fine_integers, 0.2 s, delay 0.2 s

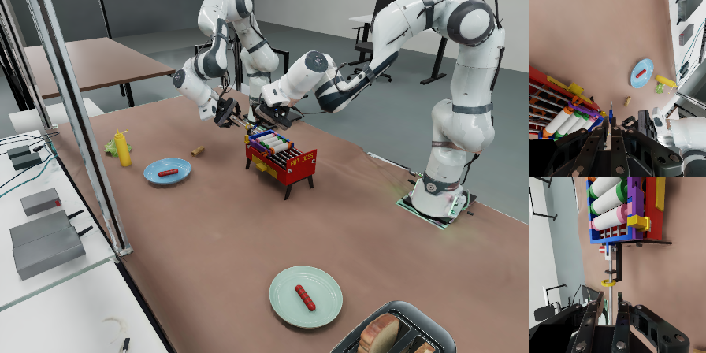R 346 -241 189, -72 0 -70, 70 -8 -71, 23. L 444 27 308, 8 -67 -73, 66 -52 55, 4. Camera 1126 908 806, -53 -65 -55, -78 63 0
34575,-24114,18948,-18256,-16918,7684,2262,44371,2679,30835,22415,8849,-2429,413

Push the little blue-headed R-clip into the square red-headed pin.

34581,-24117,18945,-18248,-16910,7681,2218,38267,-596,32051,20474,12876,-5044,0
